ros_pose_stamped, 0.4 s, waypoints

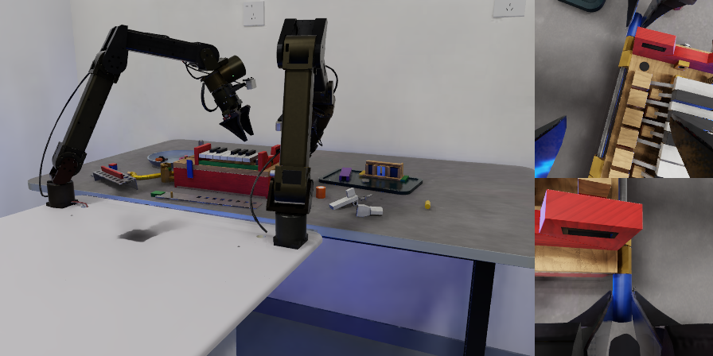R 385 -165 65, 23 47 -85, 97 0 26, 15. L 370 -22 144, 13 -48 -87, -96 -26 0, 85. Camera -817 -631 371, 88 40 -26, 41 -91 -1
right_pose: {position: {x: 0.3845, y: -0.1648, z: 0.0650}, orientation: {x: -0.658, y: -0.704, z: -0.258, w: 0.078}}
right_gripper: {position: 0.0150}
left_pose: {position: {x: 0.3700, y: -0.0215, z: 0.1438}, orientation: {x: 0.768, y: -0.587, z: 0.203, w: 0.155}}
left_gripper: {position: 0.0850}

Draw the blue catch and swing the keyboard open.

right_pose: {position: {x: 0.3834, y: -0.1622, z: 0.0648}, orientation: {x: -0.657, y: -0.704, z: -0.257, w: 0.079}}
right_gripper: {position: 0.0316}
left_pose: {position: {x: 0.3700, y: -0.0215, z: 0.1437}, orientation: {x: 0.768, y: -0.587, z: 0.203, w: 0.154}}
